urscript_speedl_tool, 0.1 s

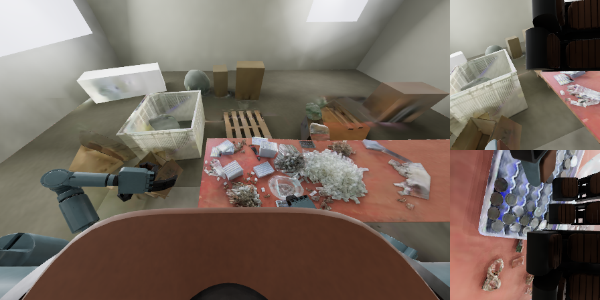R 402 838 243, 7 98 17, -16 18 -97, 10, tips -71 -81 100, -70 -102 106, -46 -108 101, -14 -82 62, 6 -92 53. L -365 547 299, -32 47 82, 95 10 31, 147, tips -81 47 121, -118 210 87, -92 222 82, -12 82 61, 8 92 53. Base. Camera 865, -1 77 64, 100 1 0

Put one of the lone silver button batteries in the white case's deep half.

speedl(in_tool([-0.036, -0.007, -0.054, 0.00, 0.00, 0.00]), a=5) # right
rq_move(238) # right
set_thumb([0.000, 0.000, 0.000]) # right
set_index([0.000, 0.000, 0.000]) # right
set_middle([0.000, 0.000, 0.000]) # right
set_ring([0.000, 0.000, 0.000]) # right
set_little([0.000, 0.000, 0.000]) # right
speedl(in_tool([0.000, -0.003, 0.000, 0.00, 0.00, 0.00]), a=5) # left
rq_move(1) # left
set_thumb([0.000, 0.000, 0.000]) # left
set_index([0.000, 0.000, 0.000]) # left
set_middle([0.000, 0.000, 0.000]) # left
set_ring([0.000, 0.000, 0.000]) # left
set_little([0.000, 0.000, 0.000]) # left
set_base([0.000, 0.000, 0.00])
